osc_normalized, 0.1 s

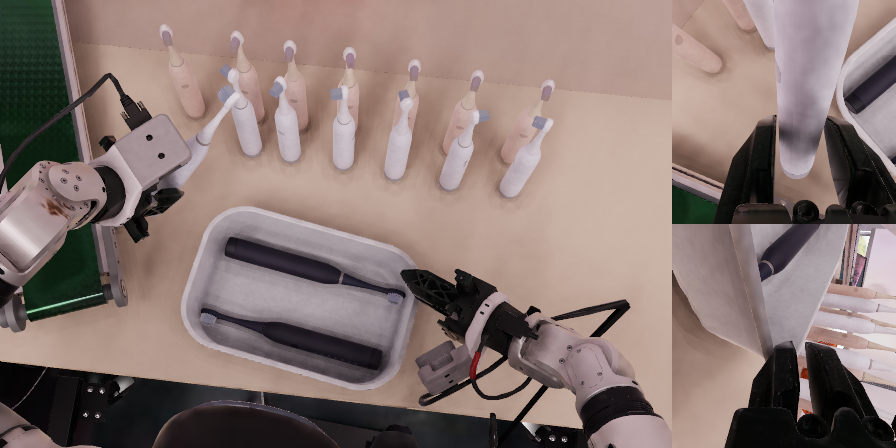R 278 -84 76, 38 85 -37, 14 34 93, 6. L 318 178 141, 43 -32 -84, -71 -70 -10, 24. Camera 71 -41 972, 27 5 -96, 18 -98 0

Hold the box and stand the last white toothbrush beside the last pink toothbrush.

[0.000, 0.003, 0.000, 0.000, 0.000, 0.000, 0.81, 0.031, 0.034, -0.032, -0.040, -0.044, 0.095, 1.00]
